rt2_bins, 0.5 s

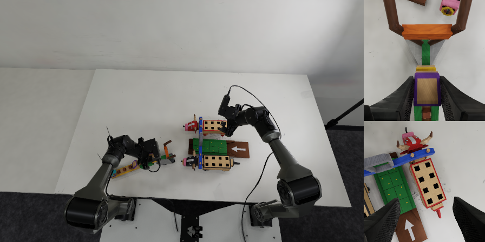R 352 -134 210, 34 31 -89, 91 -35 23, 70. L 212 191 113, 11 -39 -92, -95 -30 1, 31. Camera -81 34 996, 48 3 -88, 4 -100 -1

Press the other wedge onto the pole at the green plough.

0 128 128 128 128 128 128 74 129 127 123 128 128 128 255
